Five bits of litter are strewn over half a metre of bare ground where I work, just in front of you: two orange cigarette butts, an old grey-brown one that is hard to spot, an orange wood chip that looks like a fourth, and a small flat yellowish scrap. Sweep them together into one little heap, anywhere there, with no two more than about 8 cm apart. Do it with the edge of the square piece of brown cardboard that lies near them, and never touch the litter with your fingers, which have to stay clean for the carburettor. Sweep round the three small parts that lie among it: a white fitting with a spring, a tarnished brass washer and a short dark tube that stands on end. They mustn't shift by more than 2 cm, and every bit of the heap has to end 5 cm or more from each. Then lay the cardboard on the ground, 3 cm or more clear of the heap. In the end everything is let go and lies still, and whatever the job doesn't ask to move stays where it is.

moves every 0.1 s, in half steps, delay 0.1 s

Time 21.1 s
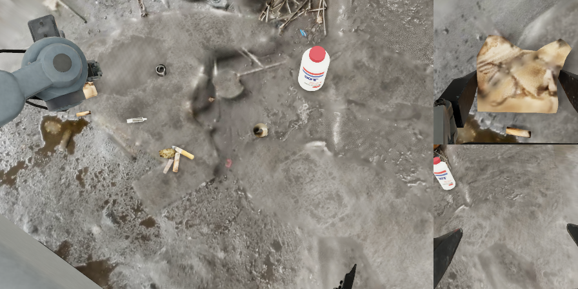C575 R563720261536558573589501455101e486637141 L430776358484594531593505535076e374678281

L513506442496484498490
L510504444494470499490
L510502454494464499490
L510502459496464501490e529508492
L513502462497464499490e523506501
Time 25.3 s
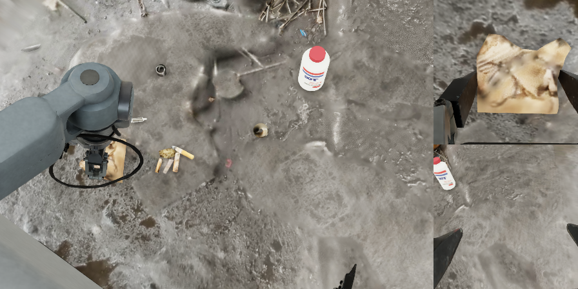C575 R563720261536558573589501455101e486637141 L446780319486599493508508599076e391681265

L499504498
L499504498
L499504498
L499504498
L499504498
L499504498
L499504498500500500527
L499504498500500500527
L499504498500500500523
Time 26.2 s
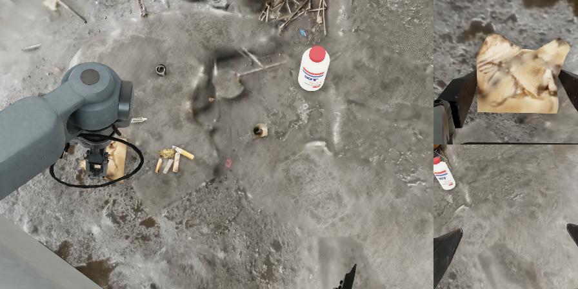C575 R563720261536558573589501455101e486637141 L446780319487599494508508599086e391681265

L501502497500500500508
hold
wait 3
L500470500503500498500
L500440500507500495500
L494412495516500489500
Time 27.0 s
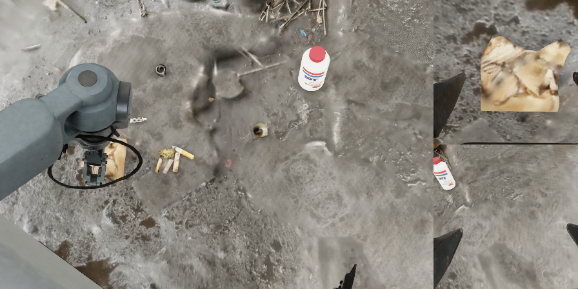C575 R563720261536558573589501455101e486637141 L446777319487599495508506599101e389680262

L488398489525500480500
L475400474527502479500e425444384
L470406470528500481500e427428378
L480446478515498487500
L493480490504500495500
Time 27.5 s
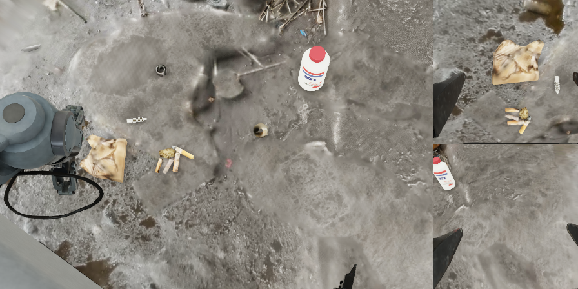C575 R563720261536558573589501455101e486637141 L441756314501599515508485599101e374670243

L499494506
L501496504
L499498503
hold
hold
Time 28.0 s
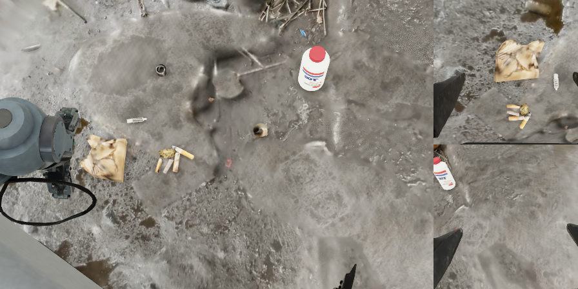C575 R563720261536558573589501455101e486637141 L441754314503599516507484598101e372668241

hold
hold
hold
hold
hold
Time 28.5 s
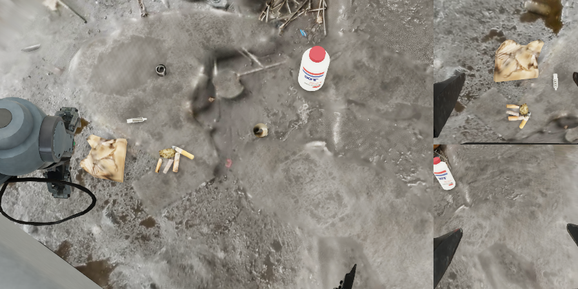C575 R563720261536558573589501455101e486637141 L440754314503599516507484598101e372668241

hold
hold
hold
hold
hold
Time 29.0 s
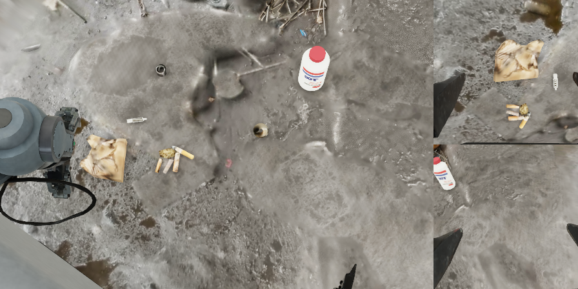C575 R563720261536558573589501455101e486637141 L441754314503599516507484598101e372668241

done
